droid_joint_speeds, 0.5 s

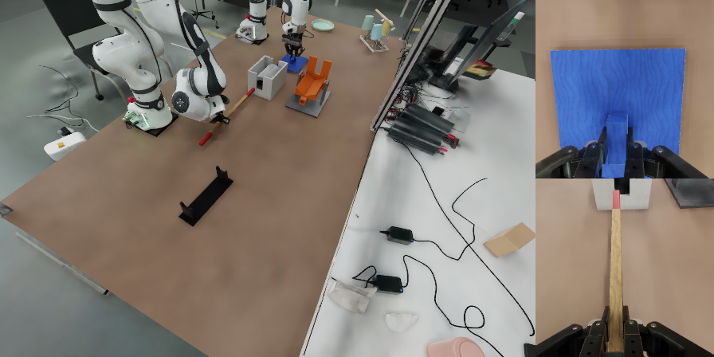R joints -20 2 19 -162 72 135 -156, 311 -405 65, 0 69 -72, 100 -2 -2, 17. L joints -18 9 -9 -155 8 163 58, 360 345 36, 0 0 -100, -100 1 0, 23. Camera 854 -1140 861, -21 54 -82, 89 45 7

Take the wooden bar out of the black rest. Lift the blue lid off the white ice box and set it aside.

[-0.01, 0.01, 0.00, 0.00, 0.00, -0.01, 0.00, 1.00, 0.01, 0.00, -0.01, 0.00, 0.01, 0.00, -0.01, 1.00]
